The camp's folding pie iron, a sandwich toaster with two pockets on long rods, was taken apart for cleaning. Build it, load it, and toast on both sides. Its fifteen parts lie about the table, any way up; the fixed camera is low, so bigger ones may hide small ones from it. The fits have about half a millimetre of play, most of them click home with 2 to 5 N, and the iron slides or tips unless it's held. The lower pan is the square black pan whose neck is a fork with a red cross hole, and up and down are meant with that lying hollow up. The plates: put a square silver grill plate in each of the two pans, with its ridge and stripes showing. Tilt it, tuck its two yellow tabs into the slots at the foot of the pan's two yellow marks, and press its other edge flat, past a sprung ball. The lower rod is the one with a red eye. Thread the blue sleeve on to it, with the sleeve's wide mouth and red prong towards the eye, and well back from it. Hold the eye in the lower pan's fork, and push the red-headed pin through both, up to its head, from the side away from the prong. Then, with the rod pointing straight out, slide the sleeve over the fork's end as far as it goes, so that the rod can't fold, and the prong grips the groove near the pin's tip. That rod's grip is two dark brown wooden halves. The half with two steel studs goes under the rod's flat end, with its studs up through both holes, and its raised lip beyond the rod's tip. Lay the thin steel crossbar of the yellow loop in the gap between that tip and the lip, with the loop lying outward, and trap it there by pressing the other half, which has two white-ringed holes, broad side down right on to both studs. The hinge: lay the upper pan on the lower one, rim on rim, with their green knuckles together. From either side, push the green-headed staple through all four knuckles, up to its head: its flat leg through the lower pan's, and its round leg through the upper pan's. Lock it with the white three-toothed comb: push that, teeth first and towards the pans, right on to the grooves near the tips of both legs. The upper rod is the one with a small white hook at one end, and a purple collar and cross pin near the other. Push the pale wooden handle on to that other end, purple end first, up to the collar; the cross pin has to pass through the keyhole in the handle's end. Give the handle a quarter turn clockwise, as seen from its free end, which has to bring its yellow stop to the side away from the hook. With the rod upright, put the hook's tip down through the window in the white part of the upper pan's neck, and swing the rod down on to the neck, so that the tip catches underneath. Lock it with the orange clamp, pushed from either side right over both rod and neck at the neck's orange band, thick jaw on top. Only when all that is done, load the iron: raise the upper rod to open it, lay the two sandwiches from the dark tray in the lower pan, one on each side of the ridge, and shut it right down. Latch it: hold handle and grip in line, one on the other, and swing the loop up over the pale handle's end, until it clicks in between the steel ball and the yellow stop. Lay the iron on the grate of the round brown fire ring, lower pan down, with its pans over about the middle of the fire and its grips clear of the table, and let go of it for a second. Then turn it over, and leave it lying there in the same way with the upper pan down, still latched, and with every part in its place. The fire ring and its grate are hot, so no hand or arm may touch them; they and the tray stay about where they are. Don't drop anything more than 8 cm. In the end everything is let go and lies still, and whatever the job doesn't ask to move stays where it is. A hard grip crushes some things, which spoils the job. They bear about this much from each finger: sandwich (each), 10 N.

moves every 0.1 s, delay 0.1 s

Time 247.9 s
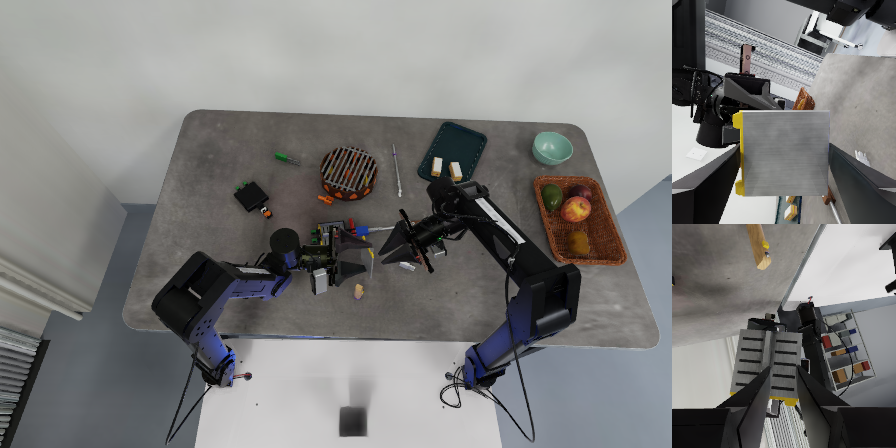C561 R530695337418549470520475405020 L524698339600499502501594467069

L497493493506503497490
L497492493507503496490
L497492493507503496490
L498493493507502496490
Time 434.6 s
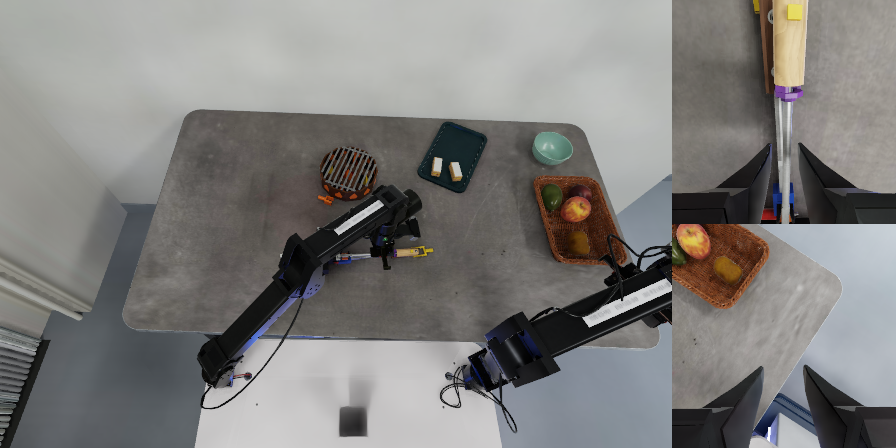C561 R649680311536590524554501416033 L533737360499600498506498400020

L483495531497509491500
L482498534498510489500
L484501532499511488500
L486496532502511486500
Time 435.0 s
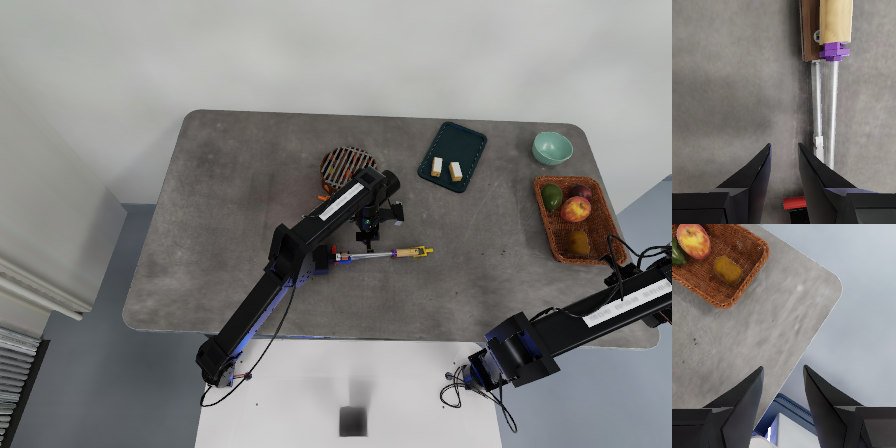C561 R649680311536590524554501416033 L526737371508599492499492400020

L484495532503511486500
L483495533504511486500
L490496521503508491500
L489495519504508491500
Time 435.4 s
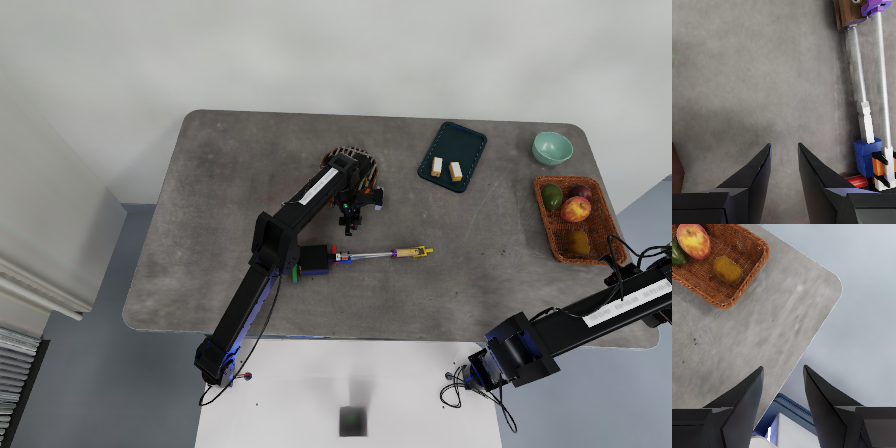C561 R649680311536590524554501416033 L518738383522597492488495401020

L485495521506509489500
L478494529507510487500
L474493533509509487500
L475493529510510487500
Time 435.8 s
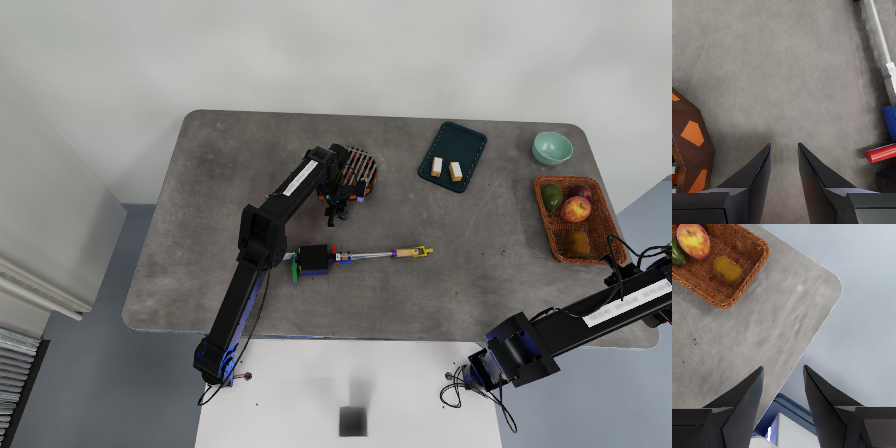C561 R649680311536590524554501416033 L509738393534594495479503402020

L478493525510510488500
L477492524511510489500
L478492521511509490500
L482493517510508492500
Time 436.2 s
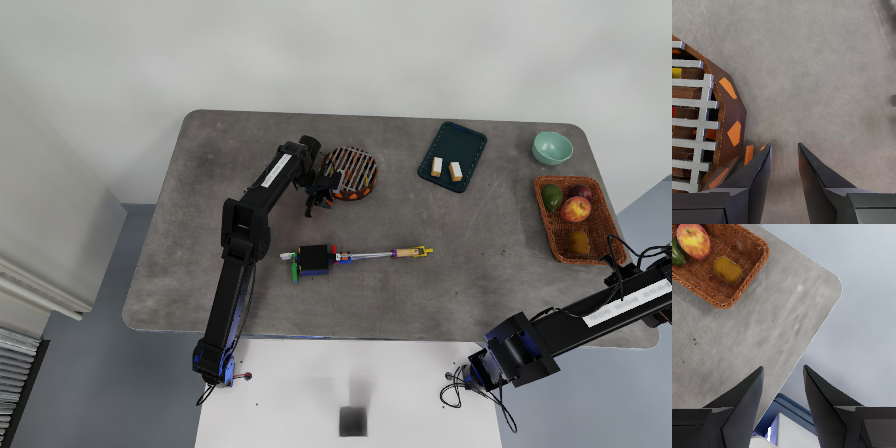C561 R649680311536590524554501416033 L500737400545589500471514405020

L487492514509506493500
L494493508506504495500
L495495507506504496500
L495497507506504496500
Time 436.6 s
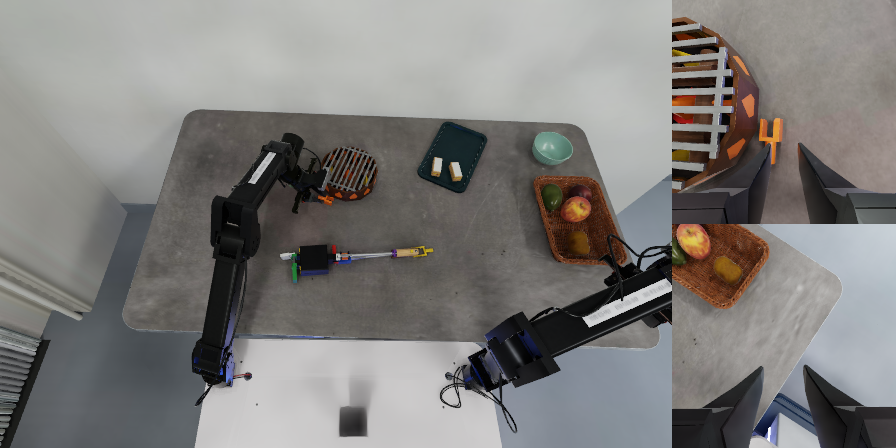C561 R649680311536590524554501416033 L494737404551586504467524408020

L494497508506503496500
L495496508505503497500
L497495507505503497500
L497496506505503497500
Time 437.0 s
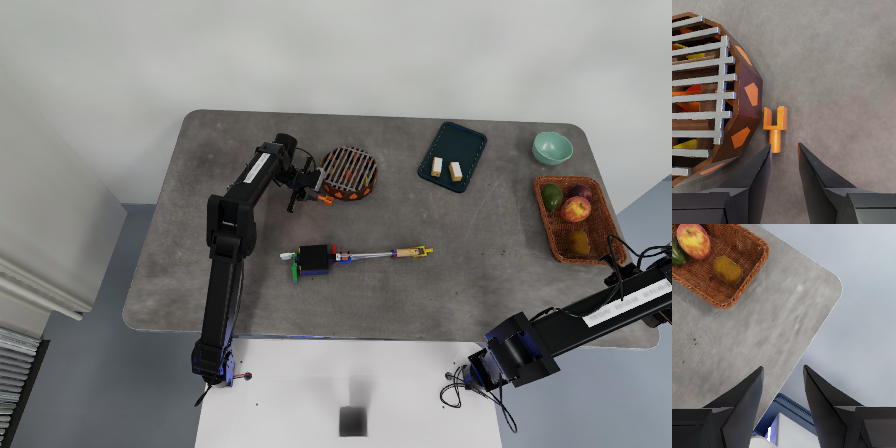C561 R649680311536590524554501416033 L492738407554584507465529411020

L495499506504502497500
L496497505504502497500
L499496503503502498500
L502495501
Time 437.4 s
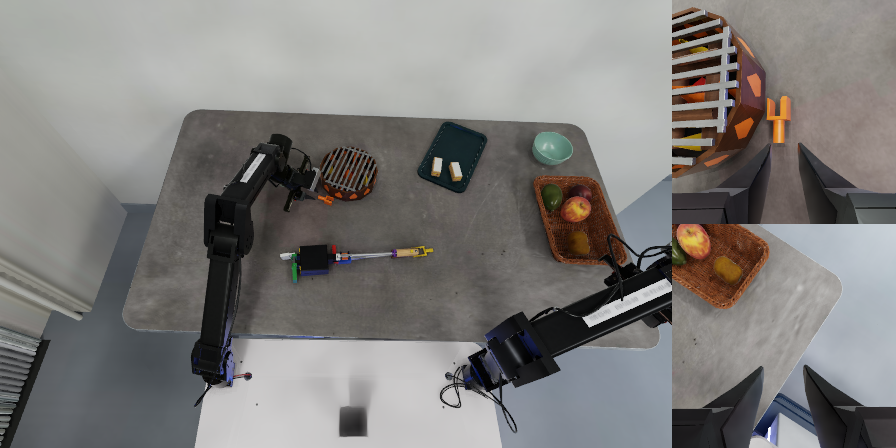C561 R649680311536590524554501416033 L490739408556583509465533413020

L502494501
L502494501
L502495501
L502496500
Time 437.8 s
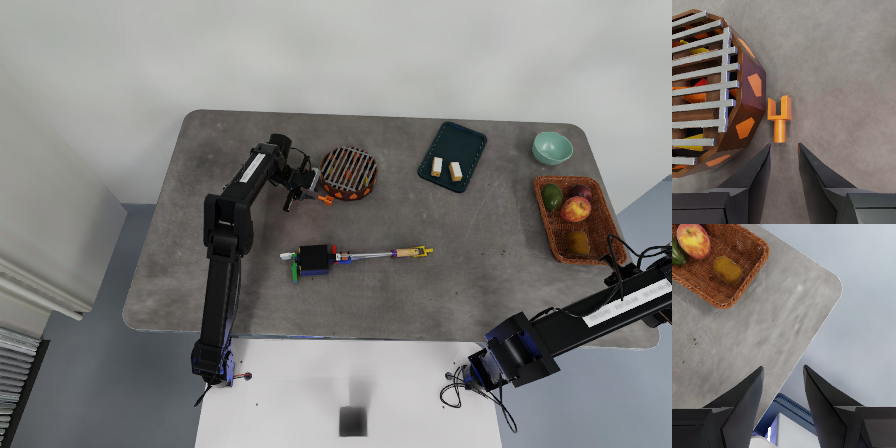C561 R649680311536590524554501416033 L490738408556582509464534413020

L501497500
L501498500
hold
hold
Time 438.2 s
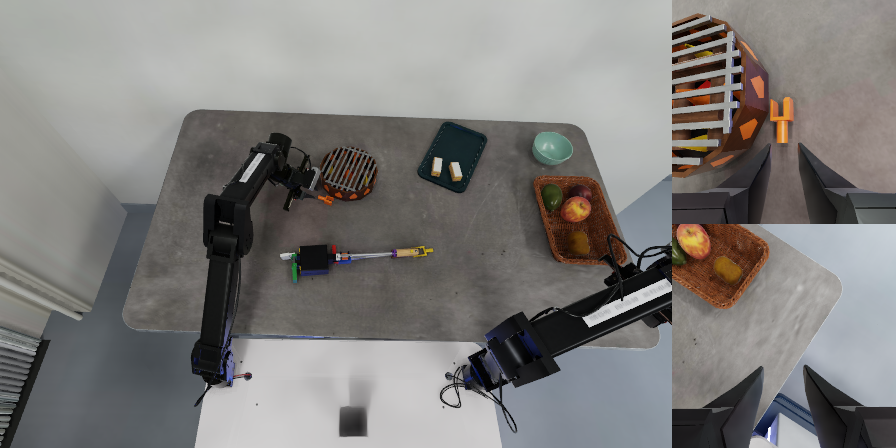C561 R649680311536590524554501416033 L490737409557582509464535413020

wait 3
L503504501
L506508502
L507509502
L504510502
L502510502
L502511502
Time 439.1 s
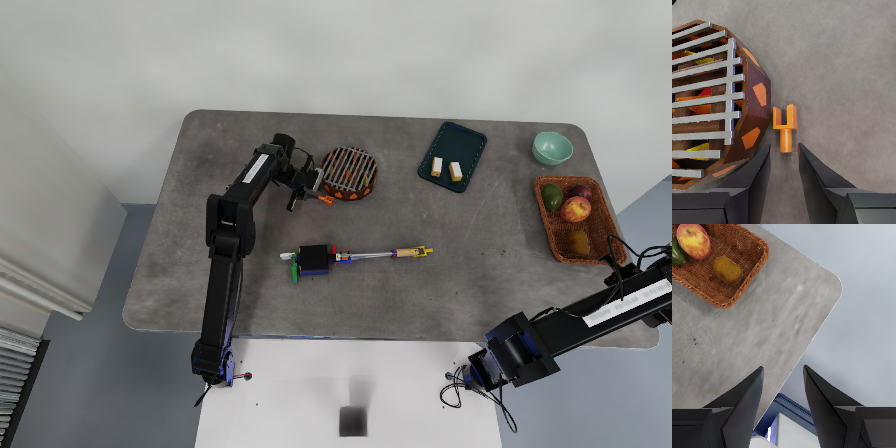C561 R649680311536590524554501416033 L493738409557582510463536414020

L504511502
L505512502
L503511501
L501508501
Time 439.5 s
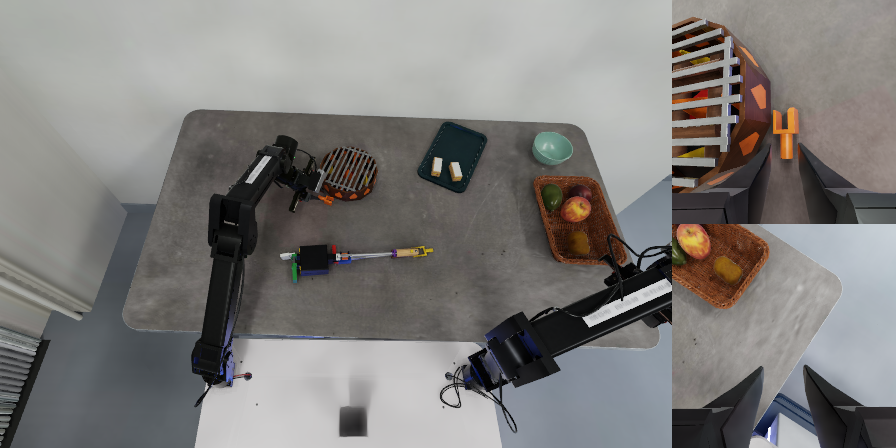C561 R649680311536590524554501416033 L494740409557581509463536414020

L499506501
L498506501
L498506501
L499506501
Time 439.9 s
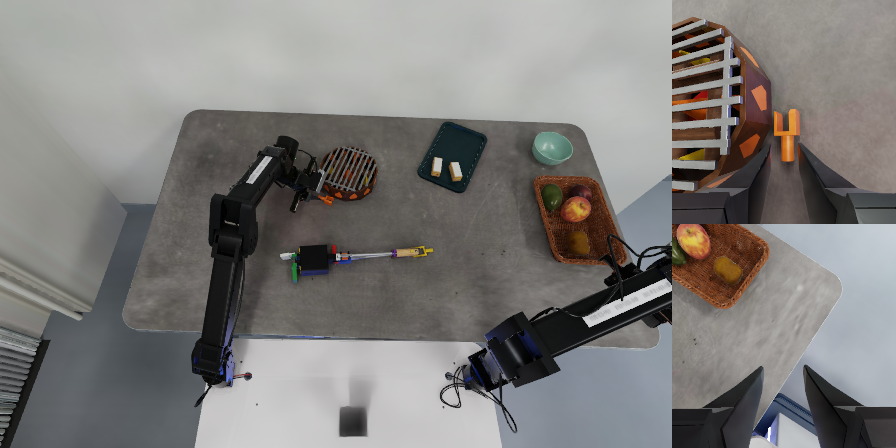C561 R649680311536590524554501416033 L495741409557581510463536414020

L499505501
L499503501
hold
hold
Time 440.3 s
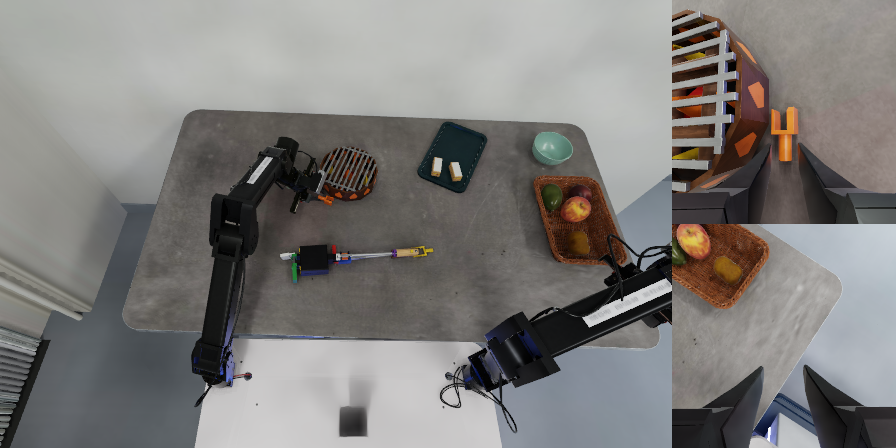C561 R649680311536590524554501416033 L494742410557582509464535414020

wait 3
L501502500501499500500
L502504500
L503504500
L504500501
L503500500501500500480
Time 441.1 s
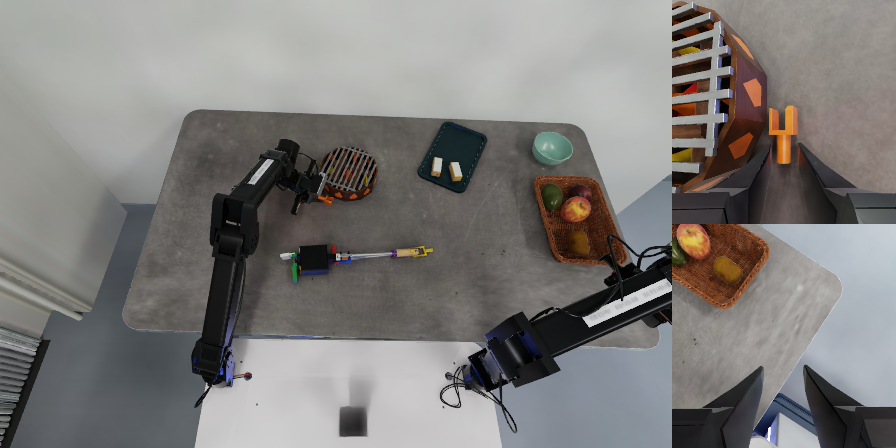C561 R649680311536590524554501416033 L495744410556582510465535413020

L501500499501500500480
L501500499501500500489
L500500499500500500490
L500500499500500500490
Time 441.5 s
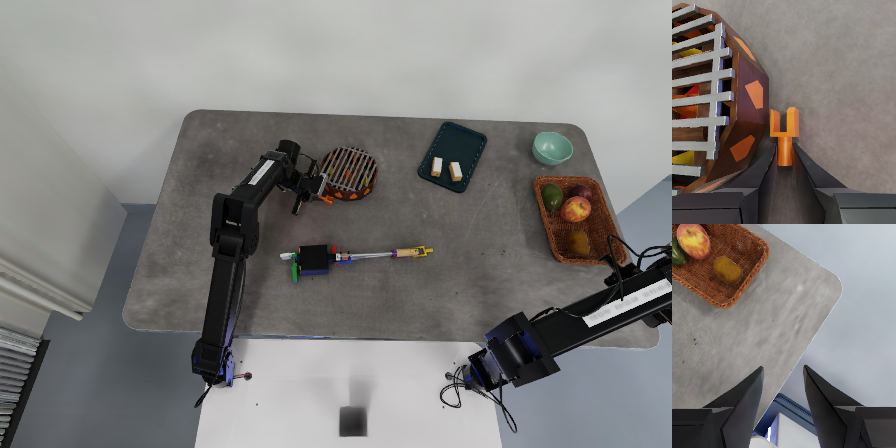C561 R649680311536590524554501416033 L495744410557581511465536414011

hold
hold
hold
hold
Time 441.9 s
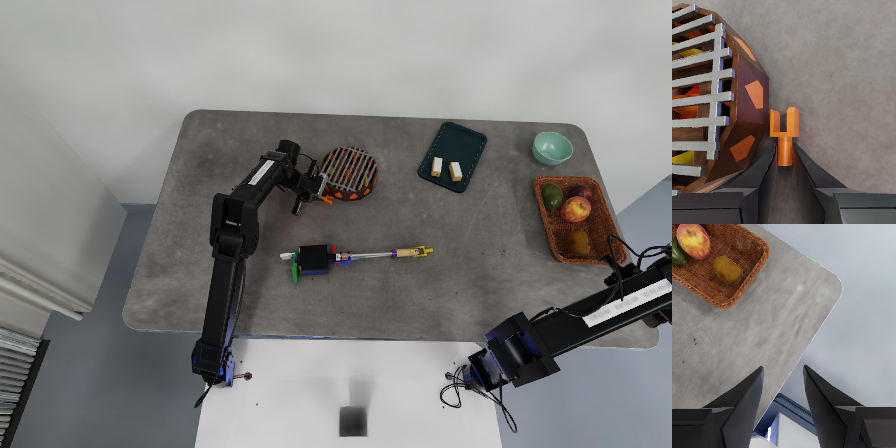C561 R649680311536590524554501416033 L495744410557581512465537414011

L494494493
L488488486499500500490
L485481484497497499490
L487475486497495498490
L493471487492491496490
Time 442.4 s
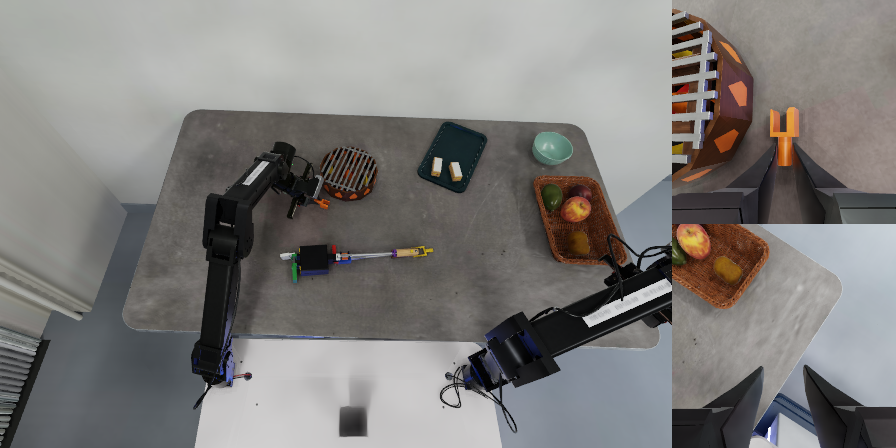C561 R649680311536590524554501416033 L491741405556582510467533412011

L499470486489488495490
L503469486486486494490
L504468486485485494490
L506468486484485494490
